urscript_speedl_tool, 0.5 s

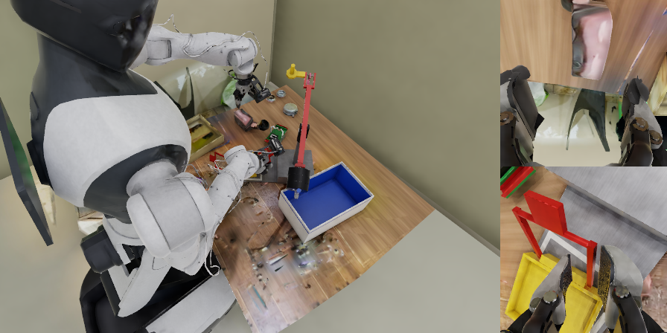R 66 856 629, 41 73 55, 47 34 -81, 24. L -18 764 909, 5 100 2, -76 5 -64, 77. Camera 919, 0 81 58, 100 0 0

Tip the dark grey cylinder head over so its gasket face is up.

speedl(in_tool([0.000, 0.000, 0.000, 0.00, 0.00, 0.00]), a=5) # right
rq_move(201) # right
speedl(in_tool([-0.020, 0.010, 0.037, -0.09, -0.14, 0.07]), a=5) # left
rq_move(90) # left
